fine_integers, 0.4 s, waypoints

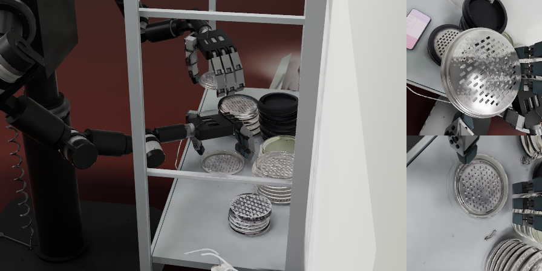R 474 109 52, -5 1 -100, -100 6 5, 99, tips -109 -46 142, -149 -160 136, -125 -182 134, -98 -199 128. L 428 253 232, -4 7 -100, 92 -40 -7, 94, tips -109 42 144, -149 160 132, -124 182 131, -97 199 123. Camera 724 -1756 1183, -13 86 -49, 99 15 0
47394,10856,5226,21295,-22712,-688,9927,-10918,-4586,14228,-14885,-15960,13585,-12463,-18160,13419,-9753,-19905,12760,42847,25332,23200,-25573,-16739,-79,9421,-10871,4231,14400,-14850,16022,13233,-12408,18198,13106,-9708,19904,12255

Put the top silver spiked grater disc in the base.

41333,2964,12205,23361,-22828,-304,9820,-10869,-4578,14237,-14838,-15902,13573,-12435,-18122,13403,-9723,-19868,12775,43391,23921,22314,-25366,-17178,19,9268,-10853,4272,14385,-14858,16032,13235,-12477,18281,13078,-9742,19942,12216
